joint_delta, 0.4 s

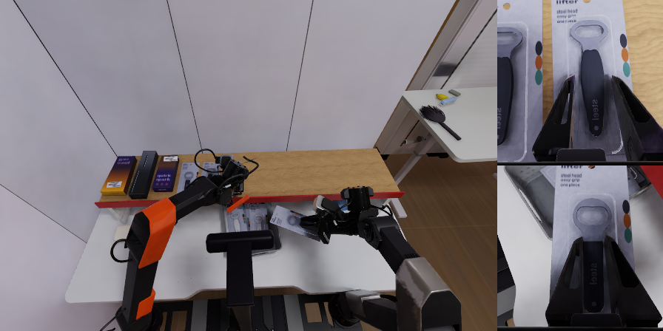R joints 3 70 -54 36 47 -44, 207 -193 176, 34 74 -58, 90 -44 -4, 18. L joints -49 116 -105 33 33 -29, 398 37 164, 75 -7 -66, -8 -100 1, 31. Camera -106 -14 840, 64 -2 -77, -5 -100 -1

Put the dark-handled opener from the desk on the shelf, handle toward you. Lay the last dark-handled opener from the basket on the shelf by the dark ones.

R697493465366270761482 L489496428587508490501
